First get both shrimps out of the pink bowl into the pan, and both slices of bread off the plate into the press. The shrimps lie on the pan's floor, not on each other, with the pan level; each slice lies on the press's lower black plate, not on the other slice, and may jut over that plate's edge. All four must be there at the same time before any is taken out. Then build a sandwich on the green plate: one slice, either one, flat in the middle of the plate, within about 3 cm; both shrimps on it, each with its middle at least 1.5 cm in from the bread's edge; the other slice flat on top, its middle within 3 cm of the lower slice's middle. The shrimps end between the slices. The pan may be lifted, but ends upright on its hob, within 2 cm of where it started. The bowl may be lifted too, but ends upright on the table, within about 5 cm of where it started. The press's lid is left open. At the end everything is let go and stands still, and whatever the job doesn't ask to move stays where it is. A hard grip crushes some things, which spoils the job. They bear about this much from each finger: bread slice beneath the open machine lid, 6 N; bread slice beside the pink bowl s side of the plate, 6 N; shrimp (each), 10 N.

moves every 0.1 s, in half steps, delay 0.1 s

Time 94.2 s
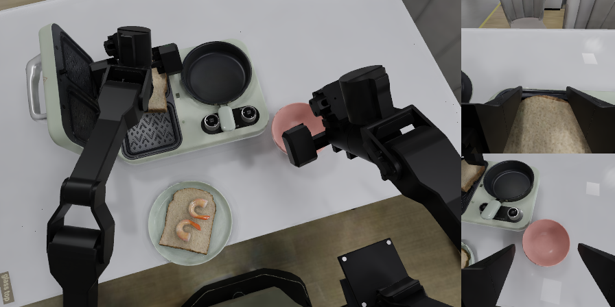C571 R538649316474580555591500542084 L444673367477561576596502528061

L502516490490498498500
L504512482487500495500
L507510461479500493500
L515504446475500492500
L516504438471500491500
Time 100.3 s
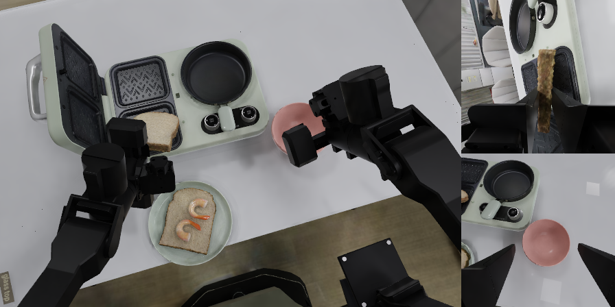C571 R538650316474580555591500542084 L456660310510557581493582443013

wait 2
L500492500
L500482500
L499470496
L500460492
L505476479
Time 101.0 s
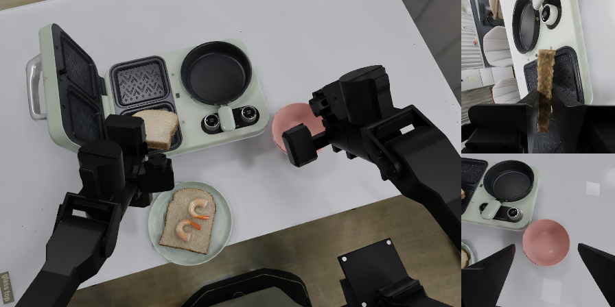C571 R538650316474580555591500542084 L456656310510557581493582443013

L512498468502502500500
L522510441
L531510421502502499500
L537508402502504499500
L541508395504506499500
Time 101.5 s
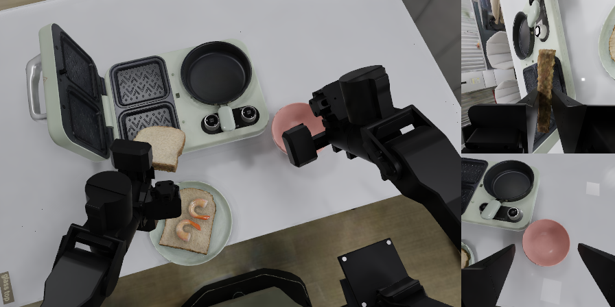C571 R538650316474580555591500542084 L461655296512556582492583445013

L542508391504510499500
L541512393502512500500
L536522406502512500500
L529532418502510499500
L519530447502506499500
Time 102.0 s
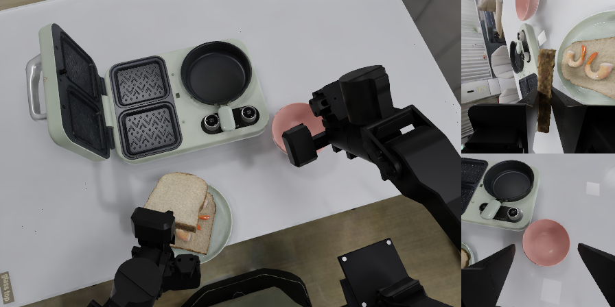C571 R538650316474580555591500542084 L471658271519553582487585449013

L512524466502506500500
L504512484
L501504496
hold
hold
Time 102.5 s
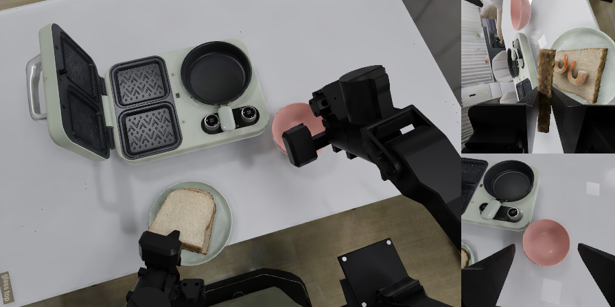C571 R538650316474580555591500542084 L473662265522552582485585450013

hold
L501514506
L503530515500502500500
L501540513
L501542506
L500526500
L500508500498500500500
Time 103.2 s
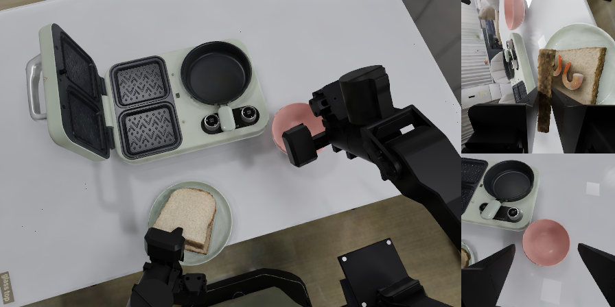C571 R538650316474580555591500542084 L474669267523552582485585450013

L500506500496500501514
L499512498493500503514
L500514498491500502523
L499516498491500502512
L500518500494500501523
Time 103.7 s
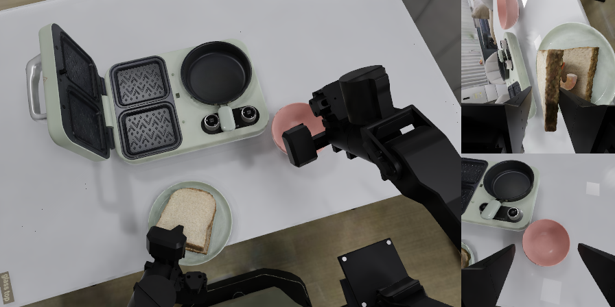C571 R538650316474580555591500542084 L473672267522556580483583446039

L500518502494500501512
L501514506493500503523
L503512507493500503512
L499504494498500501523
L492502480500500500512
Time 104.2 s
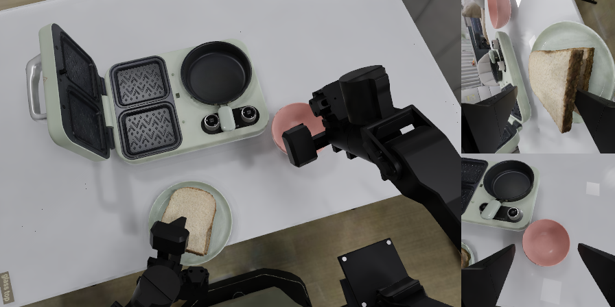C571 R538650316474580555591500542084 L474675267522560577483580442074

L491502475500500500509
L495500478
L491494469
L488492456
L490478471
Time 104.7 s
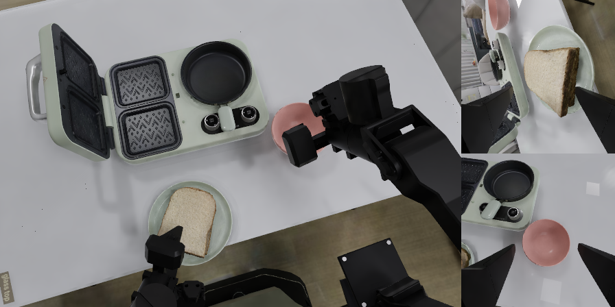C571 R538650316474580555591500542084 L472674261522560577482580443086

L496464491
L484468500498496500500
L466484496498494501500
L435486495496486501500
L413480494496478501500
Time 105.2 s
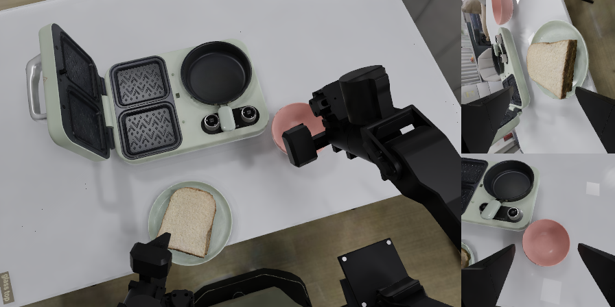C571 R538650316474580555591500542084 L466668258519561577485579441086

L389474491493470503500
L377472490491464502500
L371470489492460500500
L373470489494458499500
L387474490494460499500
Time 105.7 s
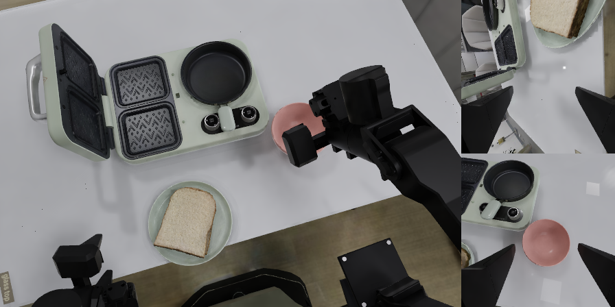C571 R538650316474580555591500542084 L438661256496566575503575434086

L403476492494466499500
L433484495496478499500
L456490496498486500500
L482496498500494498500
L492498498
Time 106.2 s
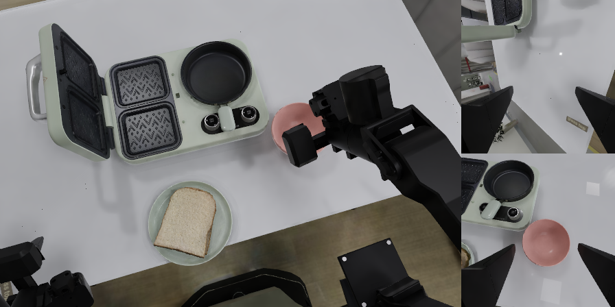C571 R538650316474580555591500542084 L419656254480568570519573434086

hold
hold
hold
hold
hold
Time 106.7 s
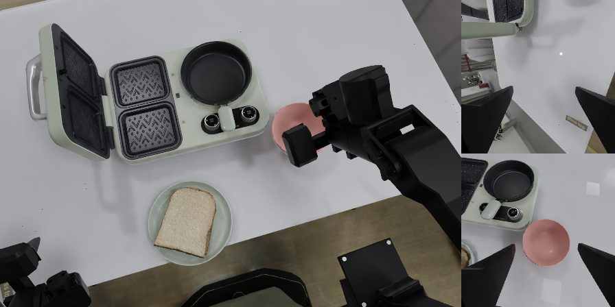C571 R538650316474580555591500542084 L419656254480568570520573435086

hold
hold
hold
hold
hold
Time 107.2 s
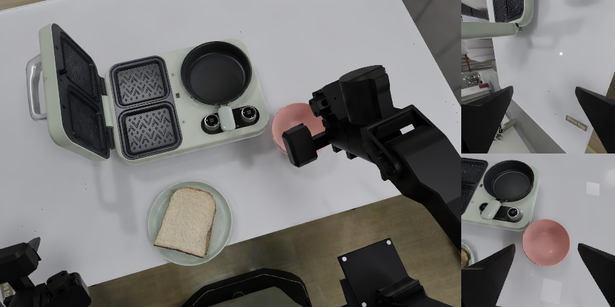C571 R538650316474580555591500542084 L419656254480568570520573435086

hold
hold
hold
hold
hold
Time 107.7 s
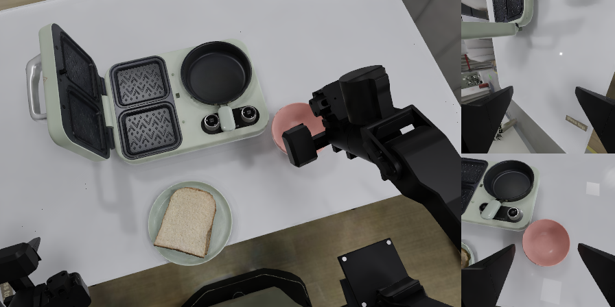C571 R538650316474580555591500542084 L419656254480568570520573435086

done
